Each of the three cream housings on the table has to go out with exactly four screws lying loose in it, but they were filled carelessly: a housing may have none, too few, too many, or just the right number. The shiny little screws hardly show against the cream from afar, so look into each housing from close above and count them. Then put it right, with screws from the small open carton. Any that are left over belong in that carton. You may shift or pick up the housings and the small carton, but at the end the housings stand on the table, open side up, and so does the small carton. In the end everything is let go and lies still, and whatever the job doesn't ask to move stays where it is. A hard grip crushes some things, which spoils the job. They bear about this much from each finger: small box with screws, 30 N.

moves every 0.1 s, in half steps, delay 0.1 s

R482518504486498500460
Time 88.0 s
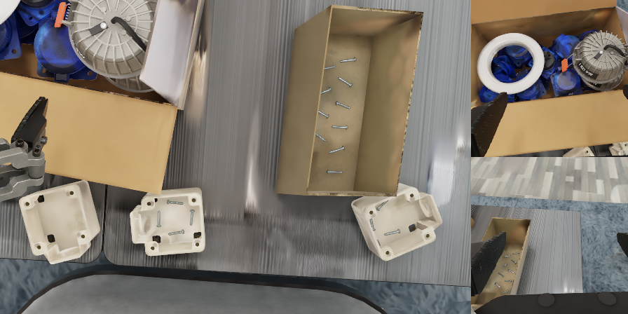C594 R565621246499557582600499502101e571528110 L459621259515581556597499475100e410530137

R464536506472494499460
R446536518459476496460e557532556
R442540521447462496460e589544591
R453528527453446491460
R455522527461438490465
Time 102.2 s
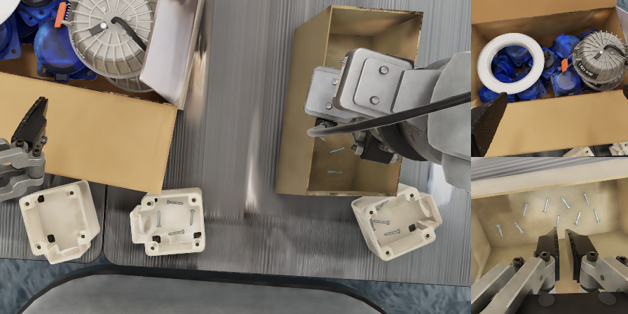C594 R537672254495600507523495597011e585516232 L459621259515581556597499475100e410530137

R506544501
R506528499
R504512500
R502504496
R500502496
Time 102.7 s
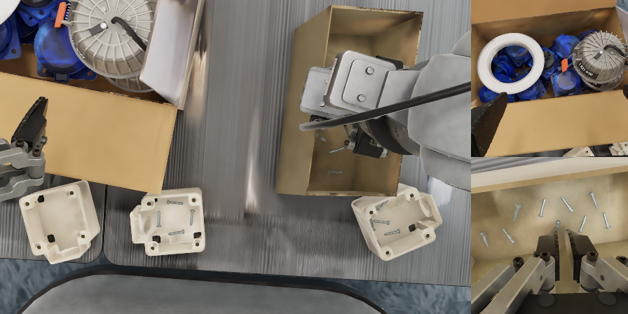C594 R538678255495600507524494597011e580522230 L459621259515581556597499475100e410530137

R500502496
R500502496
R499502494
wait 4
R500502500
R498506500
R498506500
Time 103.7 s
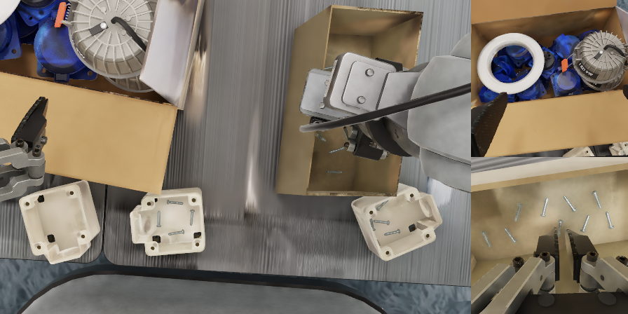C594 R538679255495600507524495597011e579522229 L459621259515581556597499475100e410530137

R500506500
R502506500
R500504500
R500502500
R500502502e505508489
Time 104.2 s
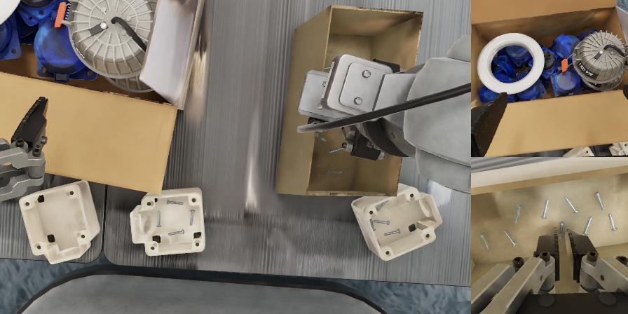C594 R537680255495600506524495597011e579523229 L459621259515581556597499475100e410530137

R500504502e505510489
hold
R502502502
R500500500
hold
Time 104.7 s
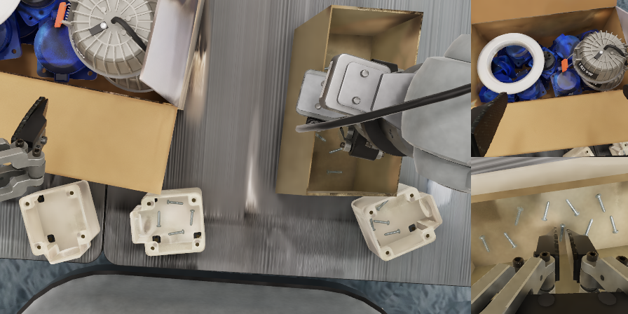C594 R537680254495600506524495597011e579524228 L459621259515581556597499475100e410530137

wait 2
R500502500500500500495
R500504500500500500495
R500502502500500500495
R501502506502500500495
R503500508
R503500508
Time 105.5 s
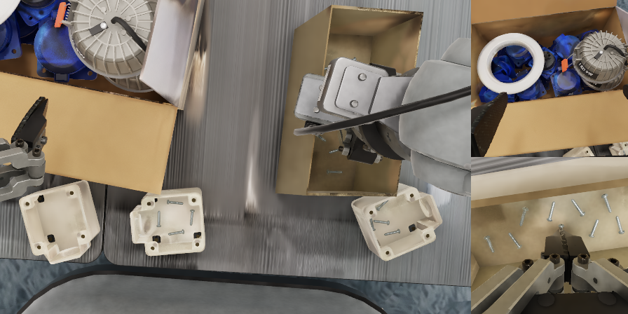C594 R537680253495600505524496597001e580523228 L459621259515581556597499475100e410530137

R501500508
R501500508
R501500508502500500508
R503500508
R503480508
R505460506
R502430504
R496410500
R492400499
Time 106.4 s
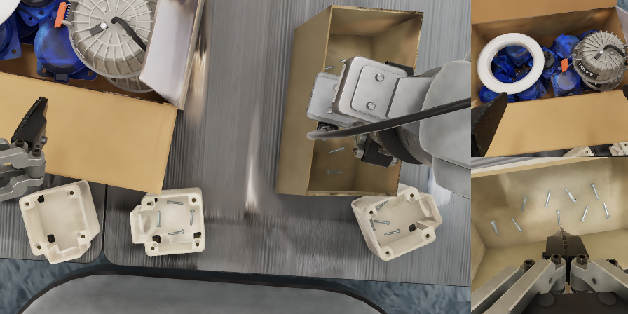C594 R540669253497600506524495597000e588517230 L459621259515581556597499475100e410530137

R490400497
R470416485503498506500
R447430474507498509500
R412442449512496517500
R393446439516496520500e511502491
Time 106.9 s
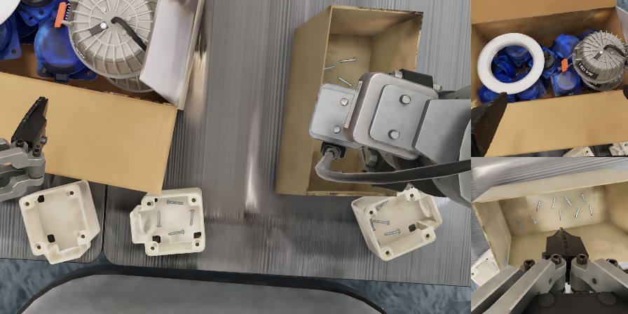C594 R531650249491599513524490596000e598508230 L459621259515581556597499475100e410530137

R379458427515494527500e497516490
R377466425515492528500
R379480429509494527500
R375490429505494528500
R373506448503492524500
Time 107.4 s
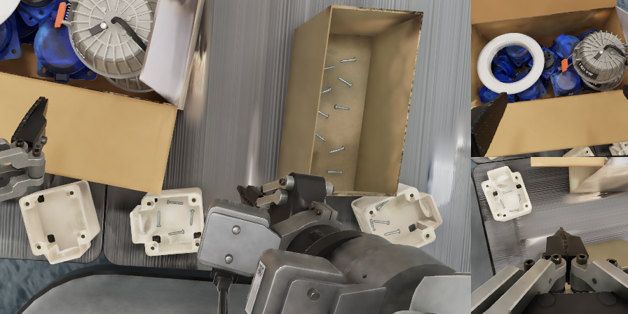C594 R500642233467591524523483596000e594515227 L459621259515581556597499475100e410530137

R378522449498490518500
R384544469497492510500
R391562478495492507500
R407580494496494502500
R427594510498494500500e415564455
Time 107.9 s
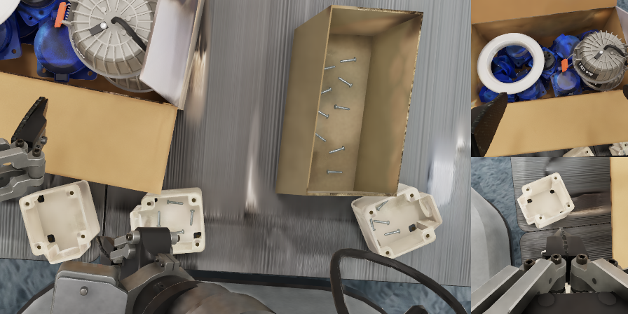C594 R471654223456588517517489598000e577528224 L459621259515581556597499475100e410530137

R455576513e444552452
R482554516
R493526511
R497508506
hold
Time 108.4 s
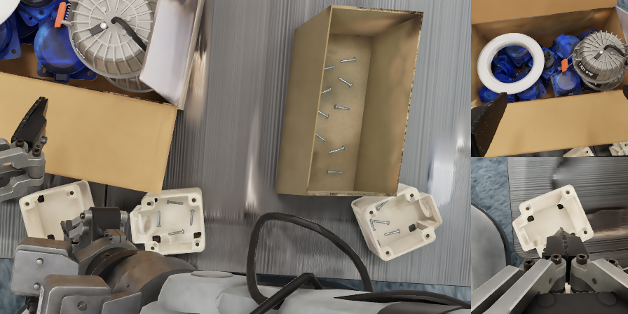C594 R464665225456588516515490598000e566536218 L459621259515581556597499475100e410530137

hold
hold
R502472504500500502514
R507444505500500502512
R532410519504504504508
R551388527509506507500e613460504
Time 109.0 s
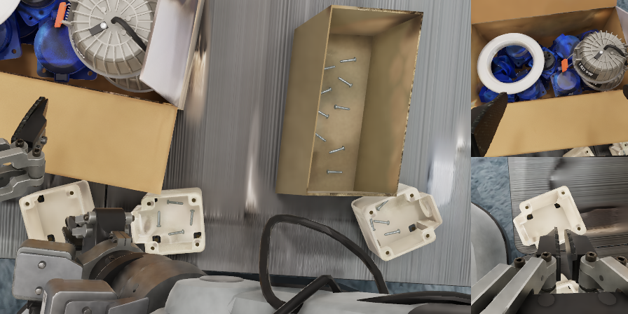C594 R467656227456588518517488598011e574532219 L459621259515581556597499475100e410530137

R580398533509506505500e624454492
R589412538509506505500
R604434547510506497500
R612450548509506489500
R618466545502502480500
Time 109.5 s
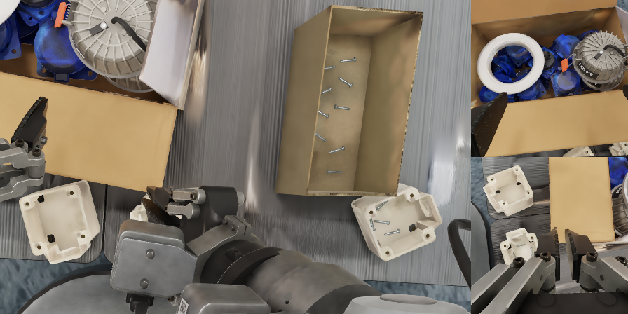C594 R493638237459587527522481596011e599519220 L459621259515581556597499475100e410530137

R620476549497500474500
R621490555491500471500
R625502553484498468500
R623522559479496470500
R626538563477498472500e476444557
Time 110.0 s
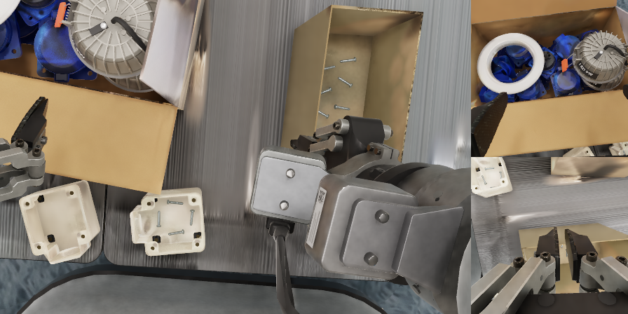C594 R523638247482597513515489598011e605506226 L459621259515581556597499475100e410530137

R603556555481500478500e457472551
R578566546486500483500
R547558525491500489500
R526544513495500492500
R508524501
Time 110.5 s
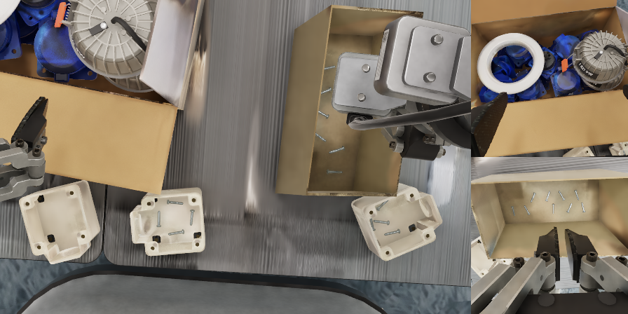C594 R539651255494600501514500599011e598502234 L459621259515581556597499475100e410530137

R504508502e489496509
R504500502e495492509
R505498506
R502498504
hold
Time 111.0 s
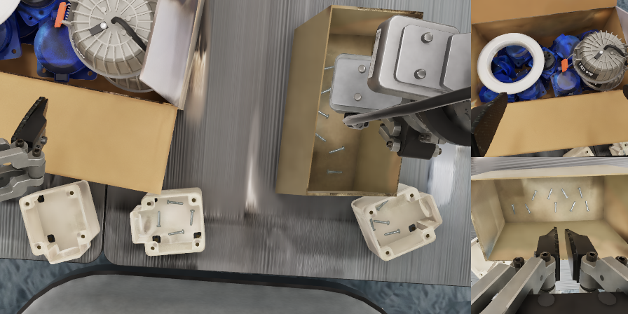C594 R539652254494600500514501599011e596503235 L459621259515581556597499475100e410530137

hold
hold
hold
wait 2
R500514498500502500500
R499528494
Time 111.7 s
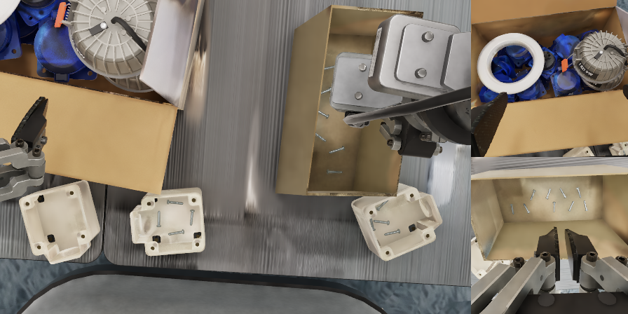C594 R539652255495600501514500599011e594504235 L459621259515581556597499475100e410530137

R495554492500504500500
R494568497
R496578498
R500580500
R502574498
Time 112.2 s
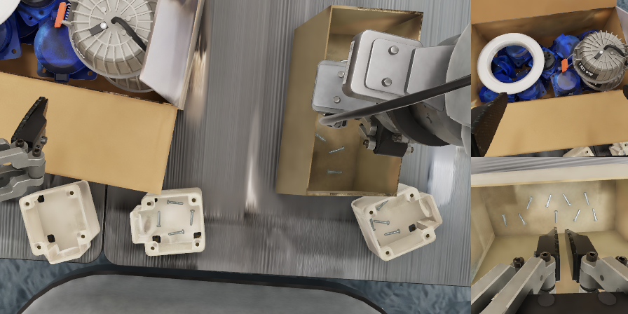C594 R537668255494600501516500599011e587514232 L459621259515581556597499475100e410530137

R504566498
R504546500
R506530499
R504514500
R502506496
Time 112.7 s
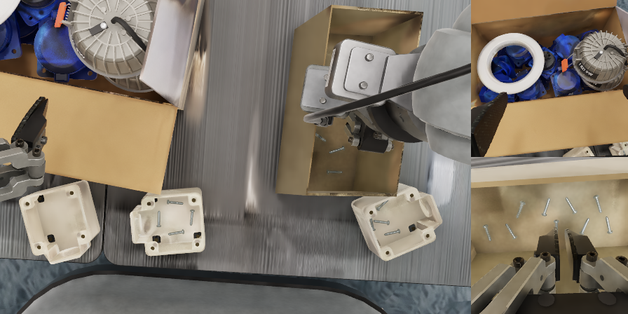C594 R538678255495600501516500599011e579522230 L459621259515581556597499475100e410530137

R500502496
R500502496
R499502494
R500502496
R498502496
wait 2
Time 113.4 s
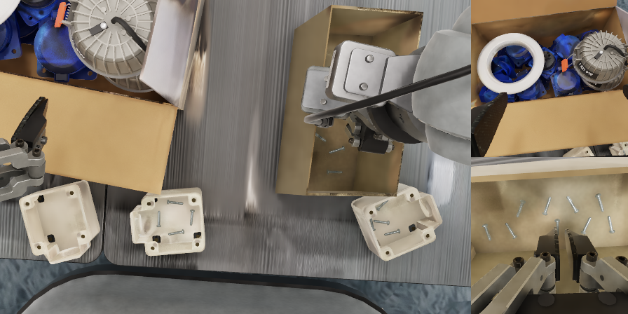C594 R538678254494600501516500599011e579522229 L459621259515581556597499475100e410530137

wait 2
R500504500
R498508498
R500508498
R500506498
R502504500
R500504500
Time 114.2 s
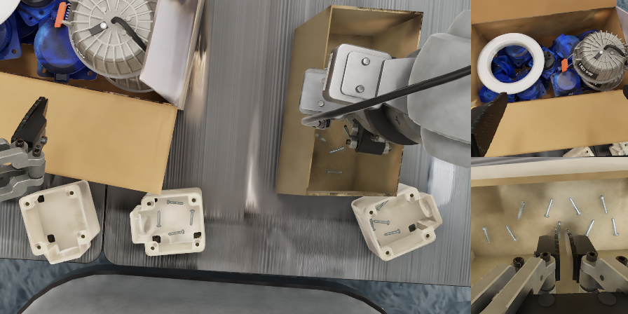C594 R537680254494600501516500599011e578524228 L459621259515581556597499475100e410530137

Re507508489
R500502500e507510487
R498502500
R500502502
R500500500
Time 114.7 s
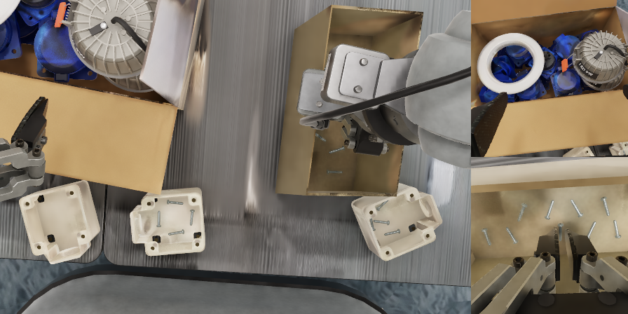C594 R537680254494600501516500599011e578525227 L459621259515581556597499475100e410530137

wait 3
R500502500500500500495
R500504500500500500495
R500502502500500500495
R500502504502500500495
R501502506
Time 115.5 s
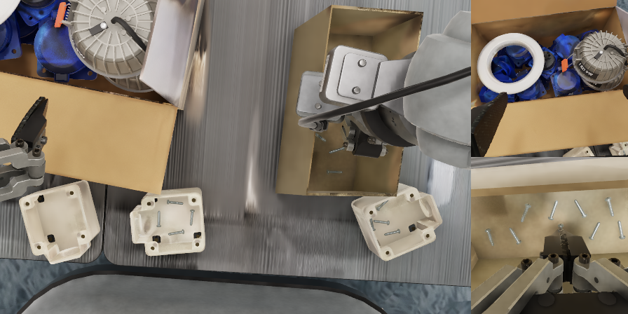C594 R537680253494600500516501599001e578525227 L459621259515581556597499475100e410530137

R503500506
R503500506
R501500506
R501500506502500500508
R501500506
R501500506502500500490
R503500506
R503500506
R501500506
R501500506
R501500506
R501500506
R503500506
R503500506
R501500506
R503488506
R503476506
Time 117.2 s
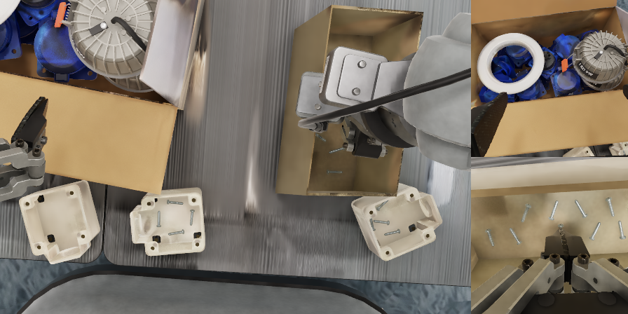C594 R537680253494600500516500599001e580523228 L459621259515581556597499475100e410530137

R503452506
R499434506
R495434507
R491442507
R491466505
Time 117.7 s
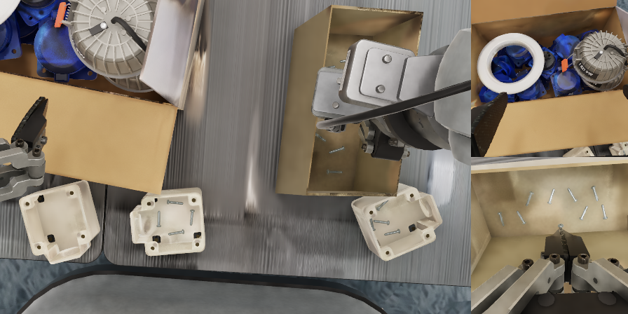C594 R539667253495600500516501599001e587516230 L459621259515581556597499475100e410530137

R493486507
R496496504
R499496506
R498498504
hold
